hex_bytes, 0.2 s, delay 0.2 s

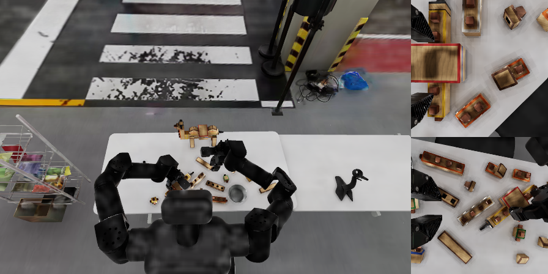R 66 1198 546, -27 96 -3, -16 -1 99, 21. L -165 1358 496, 0 100 0, -70 0 -71, 75. Camera 1429, 1 85 53, 100 -2 0

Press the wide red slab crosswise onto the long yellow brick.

800800800800800800C7F7FC7E17ED7EE7F2805B9B
